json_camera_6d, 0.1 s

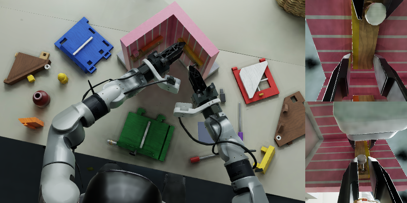R 102 -81 855, -41 -88 23, 3 -27 -96, 13. L 79 -141 868, 80 -58 17, -1 27 96, 30. Camera 936, 0 -25 -97
{"right": {"position": [0.102, -0.081, 0.855], "rotation": [-0.910, 0.392, -0.136, 0.028, -0.269, -0.963], "gripper": 0.013}, "left": {"position": [0.079, -0.141, 0.868], "rotation": [0.600, 0.773, -0.206, -0.014, 0.267, 0.963], "gripper": 0.030}}

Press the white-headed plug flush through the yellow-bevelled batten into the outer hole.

{"right": {"position": [0.114, -0.087, 0.857], "rotation": [-0.920, 0.369, -0.131, 0.027, -0.274, -0.961], "gripper": 0.000}, "left": {"position": [0.079, -0.141, 0.868], "rotation": [0.600, 0.773, -0.206, -0.014, 0.267, 0.964], "gripper": 0.000}}
